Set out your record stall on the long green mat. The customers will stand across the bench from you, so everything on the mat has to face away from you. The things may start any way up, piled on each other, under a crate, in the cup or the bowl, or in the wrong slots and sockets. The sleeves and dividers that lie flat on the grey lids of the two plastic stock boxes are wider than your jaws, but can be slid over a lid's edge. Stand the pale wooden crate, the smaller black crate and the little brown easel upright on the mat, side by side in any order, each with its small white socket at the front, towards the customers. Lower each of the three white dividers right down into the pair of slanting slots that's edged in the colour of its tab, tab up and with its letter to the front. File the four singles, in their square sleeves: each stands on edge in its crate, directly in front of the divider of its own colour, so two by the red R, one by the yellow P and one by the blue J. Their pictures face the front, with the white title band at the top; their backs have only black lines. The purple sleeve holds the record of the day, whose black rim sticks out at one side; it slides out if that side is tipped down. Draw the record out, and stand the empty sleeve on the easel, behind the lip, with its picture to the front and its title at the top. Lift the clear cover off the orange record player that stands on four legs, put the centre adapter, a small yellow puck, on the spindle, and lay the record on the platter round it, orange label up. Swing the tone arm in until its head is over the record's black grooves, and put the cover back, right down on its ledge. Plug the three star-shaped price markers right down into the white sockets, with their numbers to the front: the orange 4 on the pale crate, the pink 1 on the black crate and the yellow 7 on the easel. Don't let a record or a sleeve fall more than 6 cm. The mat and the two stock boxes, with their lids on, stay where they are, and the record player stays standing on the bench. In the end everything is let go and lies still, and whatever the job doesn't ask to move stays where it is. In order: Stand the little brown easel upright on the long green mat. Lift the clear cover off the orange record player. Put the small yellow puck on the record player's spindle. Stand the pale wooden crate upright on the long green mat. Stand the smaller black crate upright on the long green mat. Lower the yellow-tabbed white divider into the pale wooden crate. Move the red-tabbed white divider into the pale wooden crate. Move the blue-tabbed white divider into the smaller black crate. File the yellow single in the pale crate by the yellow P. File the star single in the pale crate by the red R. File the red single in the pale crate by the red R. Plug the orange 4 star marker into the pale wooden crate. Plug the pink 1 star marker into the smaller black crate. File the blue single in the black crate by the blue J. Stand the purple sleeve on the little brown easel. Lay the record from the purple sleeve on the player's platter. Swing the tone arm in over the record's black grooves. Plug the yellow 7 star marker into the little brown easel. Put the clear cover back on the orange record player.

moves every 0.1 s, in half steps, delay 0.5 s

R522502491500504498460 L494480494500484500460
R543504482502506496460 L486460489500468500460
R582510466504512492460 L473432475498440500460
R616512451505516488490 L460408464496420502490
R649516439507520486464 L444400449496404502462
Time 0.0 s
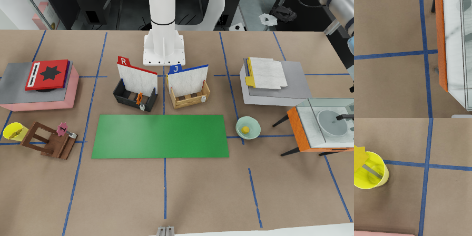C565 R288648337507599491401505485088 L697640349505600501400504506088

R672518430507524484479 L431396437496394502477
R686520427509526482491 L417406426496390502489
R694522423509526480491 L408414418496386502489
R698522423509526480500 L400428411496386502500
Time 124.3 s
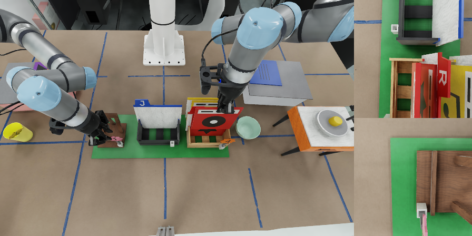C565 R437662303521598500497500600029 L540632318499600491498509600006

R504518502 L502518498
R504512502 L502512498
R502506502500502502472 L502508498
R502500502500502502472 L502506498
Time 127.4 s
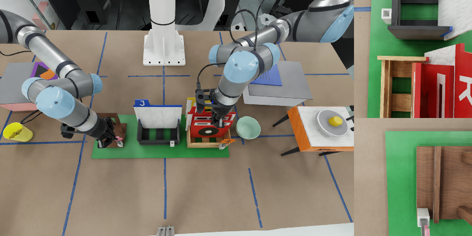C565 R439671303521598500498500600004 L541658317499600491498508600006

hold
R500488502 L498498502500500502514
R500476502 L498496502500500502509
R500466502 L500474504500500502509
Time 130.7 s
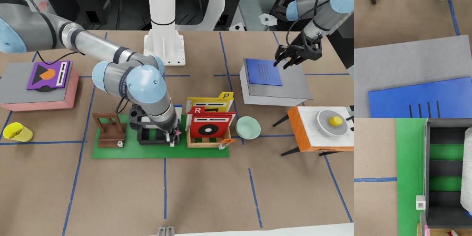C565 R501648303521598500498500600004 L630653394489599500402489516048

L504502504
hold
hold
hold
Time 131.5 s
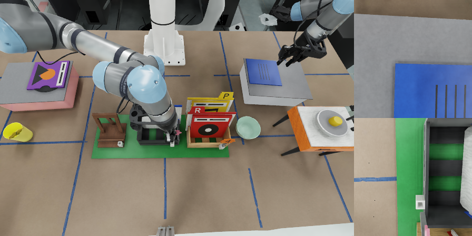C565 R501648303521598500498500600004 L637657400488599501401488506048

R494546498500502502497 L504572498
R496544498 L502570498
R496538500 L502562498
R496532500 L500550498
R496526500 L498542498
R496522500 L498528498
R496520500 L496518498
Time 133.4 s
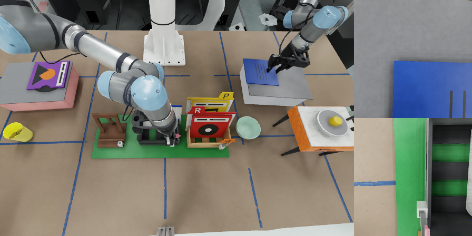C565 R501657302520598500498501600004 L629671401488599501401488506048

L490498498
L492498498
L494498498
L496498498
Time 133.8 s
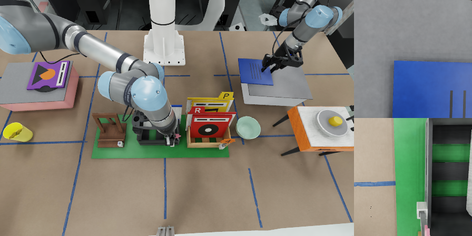C565 R500658302520598500498500600004 L624671401488599501401488506048

hold
hold
hold
hold
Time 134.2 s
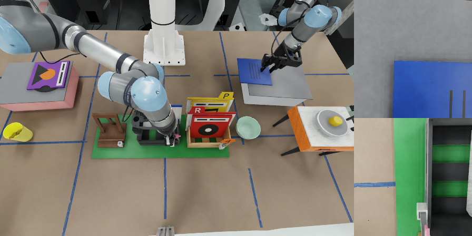C565 R500658302520598500499500600004 L623671401488599501401488506048

hold
R500512500
R500526500
R500534500
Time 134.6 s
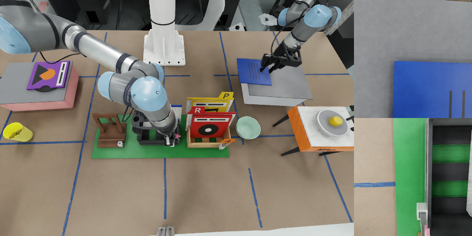C565 R500658302520598500499500600004 L622671401488599500401488506048

R500540500
R498532500
R498522500
R498514500
R500508500
R500506500
hold
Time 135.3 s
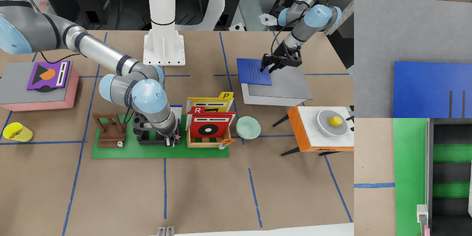C565 R500661302520598500498500600004 L622671401488599500401488506048

hold
hold
hold
hold
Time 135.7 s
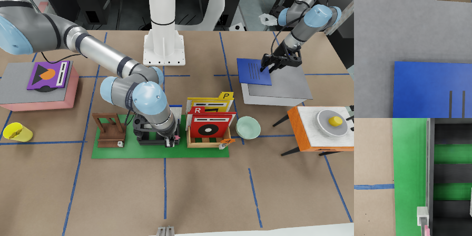C565 R500663302520598500498500600004 L622671401488599500401488506048

hold
R500498500500500500518 L500478500
R500496500500500500518 L502456500
R500496500500500500518 L480432499499498484479
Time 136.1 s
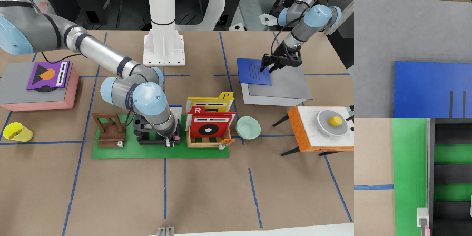C565 R500663302520598500499500600004 L623671401488599500401488506048

R500496500500500500518 L456416498500498468479
R496474500500500500507 L428410499498498450479
R490452500 L406408500499498434490
R472436507498494500527 L392410499499498428492
R449428514498490500527 L388412501498498424500
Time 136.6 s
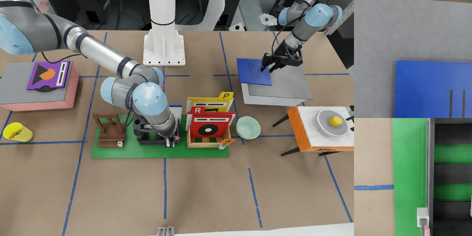C565 R500663302520598500499500600015 L623668401488599501401488506048

R410440534496480500527 L384414502498498422500
R377452552494470500527 L382416502498498420500
R343464569494460502513 L368418504498498414500
R320472582492452502500 L354418505498498408500
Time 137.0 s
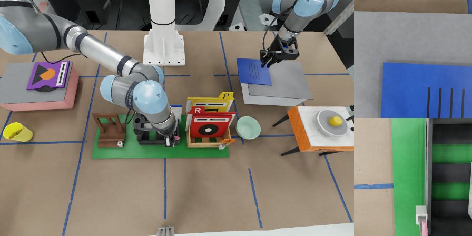C565 R500660303520598500498500600022 L614659400510599501401510504027

R305478591492448502500 L340434506499498402500
R297480594492446502500 L327448508499498396500
R293482598492444502500 L345488509499498394500
R293484598492444502500 L367524512499498396500
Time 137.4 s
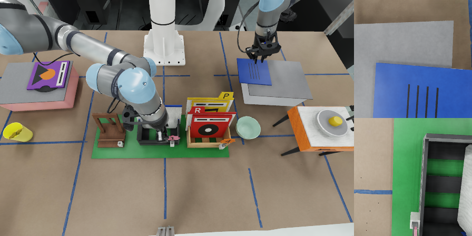C565 R489653307520598500489502599049 L602651400538592501408538503027

R293488598490444502500 L423572512499498396500
R293490598490444502500 L473612513499498394500
R291492600490444502500 L512626511499498402500
R291494600490444502500 L534626510500498410500
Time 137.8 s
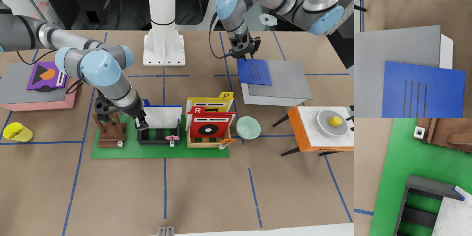C565 R466650318519598501468505595048 L585647400570572502428570501027

R291496600492444502500 L540606508499498428500
R293498600492444502500 L538586508501498442500
R295500598492442502500 L526558505500500462500
R295502598492442502500 L516536503499500476500
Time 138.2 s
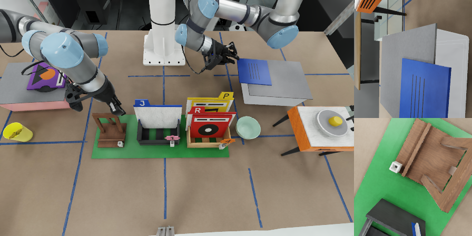C565 R441649330518598502447509584048 L577656401594535503465594500027

R295504598490442502500 L508518502501500488500
R295506598490444502500 L502508500500500494500
R295508598490444502500
R295510598490444502500
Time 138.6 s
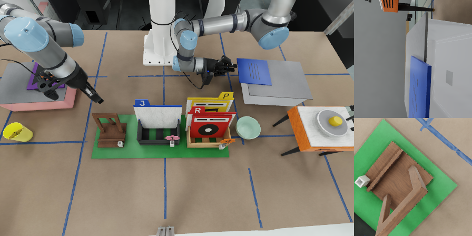C565 R416649342517599502428511569048 L582669402600506504494600500027

R295512598490444502500
R295516600492444502500
R295518600492444502500
R295520600492444502500
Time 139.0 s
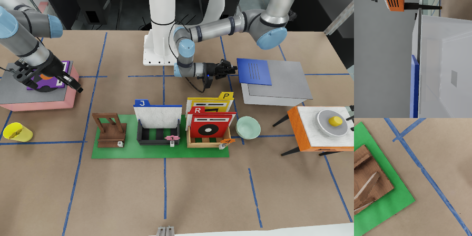C565 R391650353516599502414512550048 L583671403600501504499600500027

R301522599492444502500
R305524595492446502500
R326524584492452502500
R348522575492458502500
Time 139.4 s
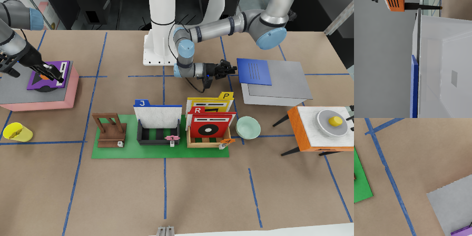C565 R367652365514599502405513528048 L583671403600500504500600500027

R379518558494466502500
R404514547496474502500
R434510533498482502500
R459506520498490500500
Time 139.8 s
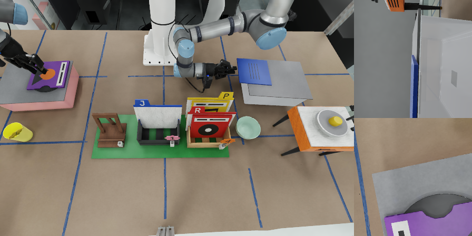C565 R343654376513599502401513505048 L583671403600500504500600500027

R477504511
R488502505
R494502504
R496502502
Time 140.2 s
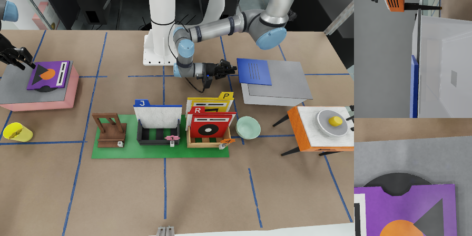C565 R329656383512599501401512491048 L583671403600501504499600500027

hold
hold
hold
hold
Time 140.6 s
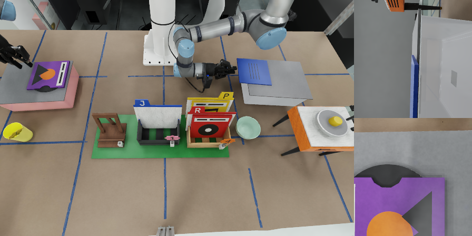C565 R327657384512599501401512489048 L583671403600501504499600500027

hold
R498518500 L522500501
R498538500 L544500502
R496558500 L558500503
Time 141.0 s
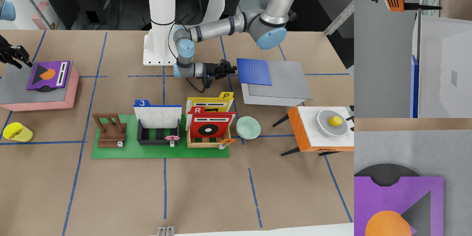C565 R326657384512599501401512489048 L583671403600500504500600500027

R496574498 L566500501
R496572498 L552500500
R498564498 L536500500
R500552498 L518500499498500500473
R502542498 L506500498498500500473
R502530498 L500500498498500500473
R502520498
